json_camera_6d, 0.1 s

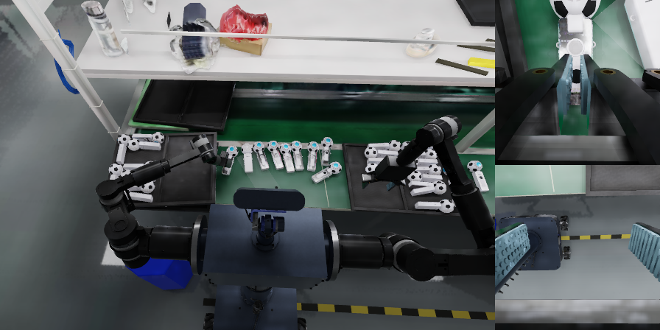R 496 87 1074, -1 48 88, 100 8 -3, 84. L -110 -8 1451, 13 6 99, 96 24 -14, 7. Camera 1321, -1 -50 -86
{"right": {"position": [0.496, 0.087, 1.074], "rotation": [0.084, -0.875, 0.477, 0.996, 0.080, -0.028], "gripper": 0.084}, "left": {"position": [-0.110, -0.008, 1.451], "rotation": [0.250, -0.968, 0.025, 0.959, 0.244, -0.142], "gripper": 0.007}}

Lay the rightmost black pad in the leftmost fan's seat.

{"right": {"position": [0.495, 0.087, 1.074], "rotation": [0.085, -0.875, 0.477, 0.996, 0.081, -0.028], "gripper": 0.084}, "left": {"position": [-0.107, -0.014, 1.456], "rotation": [0.249, -0.968, 0.026, 0.959, 0.242, -0.145], "gripper": 0.005}}
